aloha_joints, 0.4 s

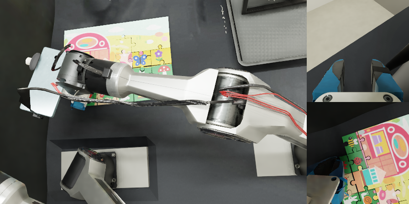R joints 72 135 -121 3 56 136, 199 293 22, 14 40 -91, 93 -36 -2, 0. L joints 59 41 -48 0 59 145, 137 475 166, 41 54 -73, 77 -63 -4, 52. Camera 1 0 703, 23 14 -96, -9 -98 -16
[1.026, 0.717, -0.838, -0.005, 1.024, 2.532, 0.39, 1.259, 2.348, -2.120, 0.050, 0.970, 2.377, 0.00]

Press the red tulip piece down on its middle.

[1.026, 0.717, -0.838, -0.005, 1.024, 2.532, 0.39, 1.254, 2.365, -2.087, 0.043, 0.961, 2.363, 0.00]
